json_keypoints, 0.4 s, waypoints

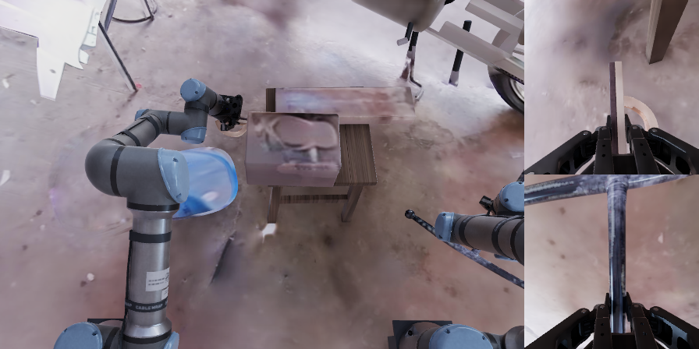R 398 -726 189, 15 -37 -91, 62 76 -20, 23. L 802 120 103, 21 -38 -90, -94 16 -29, 20. Camera 0 3 1381, 41 1 -91, 1 -100 -1
{"right": {"points": [379.1, -681.5, 298.6, 384.1, -742.7, 193.3, 411.0, -709.9, 184.4]}, "left": {"points": [776.3, 166.0, 210.7, 782.6, 123.5, 96.9, 820.8, 117.2, 108.5]}}

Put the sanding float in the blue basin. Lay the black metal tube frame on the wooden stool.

{"right": {"points": [452.7, -684.2, 454.3, 432.4, -722.8, 342.0, 451.2, -716.9, 338.4]}, "left": {"points": [723.8, 197.7, 239.9, 745.4, 156.3, 129.0, 764.6, 155.6, 134.8]}}
